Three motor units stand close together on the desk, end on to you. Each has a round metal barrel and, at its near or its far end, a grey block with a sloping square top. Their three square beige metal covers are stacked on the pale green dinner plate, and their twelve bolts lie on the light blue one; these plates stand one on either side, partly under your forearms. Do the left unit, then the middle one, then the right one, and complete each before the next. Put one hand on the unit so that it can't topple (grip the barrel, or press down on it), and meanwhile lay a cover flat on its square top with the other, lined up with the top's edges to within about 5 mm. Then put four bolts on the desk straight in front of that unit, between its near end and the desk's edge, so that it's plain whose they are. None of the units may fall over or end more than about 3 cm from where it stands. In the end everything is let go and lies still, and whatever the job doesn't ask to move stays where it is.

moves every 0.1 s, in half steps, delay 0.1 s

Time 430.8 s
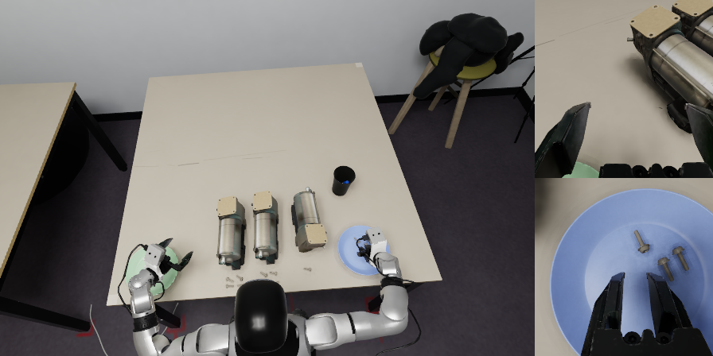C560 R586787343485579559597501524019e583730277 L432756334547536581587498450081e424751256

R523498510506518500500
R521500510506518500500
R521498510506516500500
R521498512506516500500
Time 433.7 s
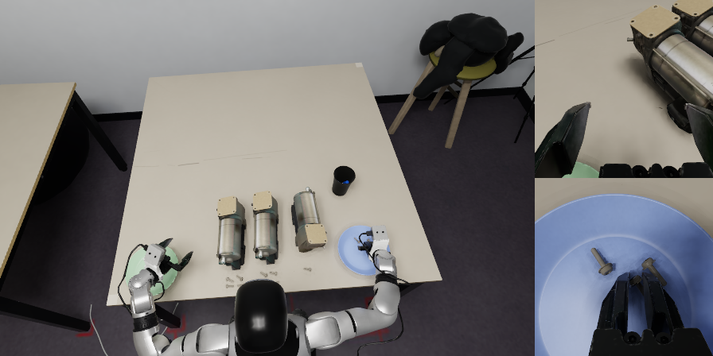C560 R592795350495577564600501507010e580740283 L432756334547536581587498450081e424751256

R496504498498498500490
R498504498498498500490
R496492498
R498480498
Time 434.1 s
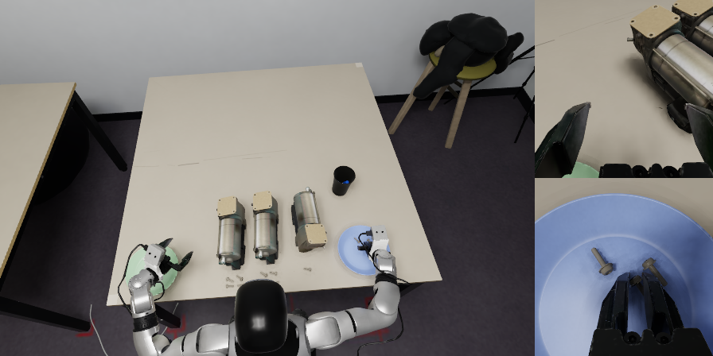C560 R592795350495577564600500507010e580740283 L432756334547536581587498450081e424751256

R496452500
R498426504
R496446502
R492476501
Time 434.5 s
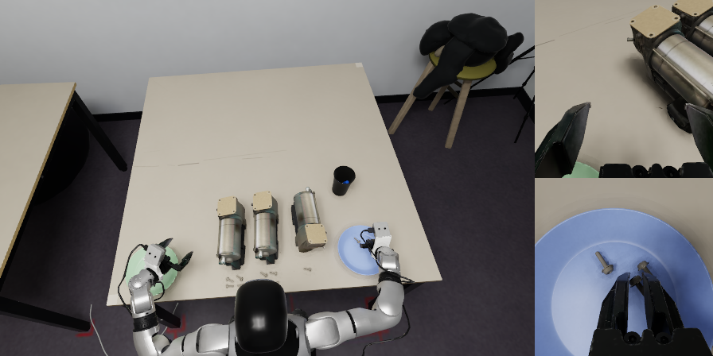C560 R592787349496578563600499508010e581735282 L432756334547536581587498450081e424751256

R494494502
R500494504
R500494504
R500494502
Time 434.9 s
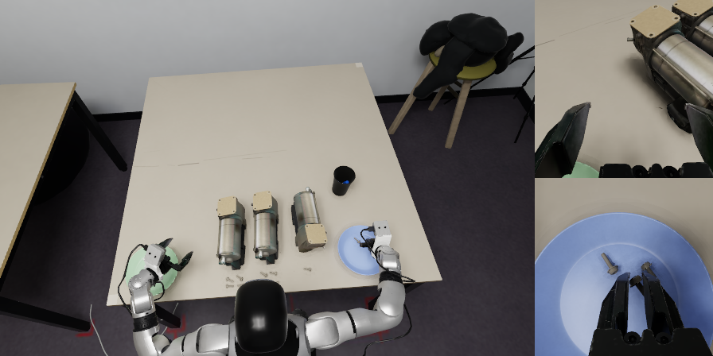C560 R591786349494578563600500509010e582734282 L432756334547536581587498450081e424751256

R500496502
hold
hold
hold
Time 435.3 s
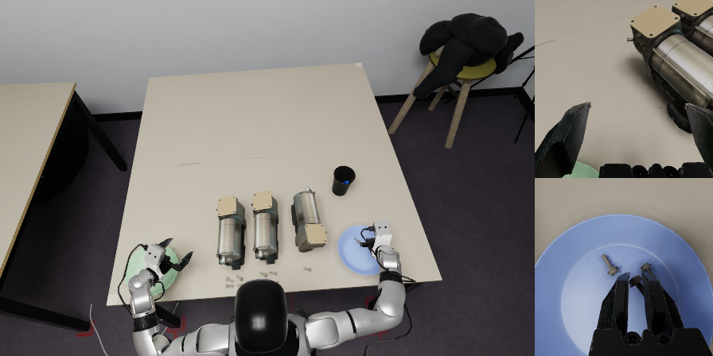C560 R592785349494578563600501508010e582733281 L432756334547536581587498450081e424751256

hold
R472486498500490500490
R446472496500480500490
R425476486498470500490
R417488481498470502490
R416498477498468502490
